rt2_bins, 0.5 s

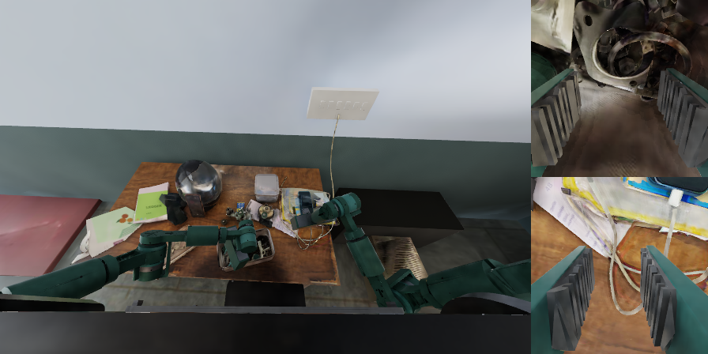R 372 -174 158, 26 6 -96, 21 -98 0, 28. L 250 167 47, -16 34 -93, -89 -46 -1, 47. Base. Camera 61 -1 904, 61 0 -79, 0 -100 0

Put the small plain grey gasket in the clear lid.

0 128 128 128 128 128 128 169 126 127 126 128 129 128 104 128 128 128
